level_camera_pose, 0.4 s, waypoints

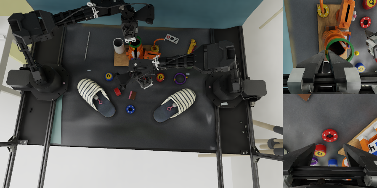R 25 882 307, 24 96 13, -47 0 88, 62. L -24 771 479, 25 97 -1, 0 -1 -100, 4. Camera 943, 1 97 23, 100 -1 0
R506721327524596513453500588062 L494693370525597499500499400004

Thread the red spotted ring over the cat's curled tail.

R506721327525596513453500588063 L494691370526597499499500400000
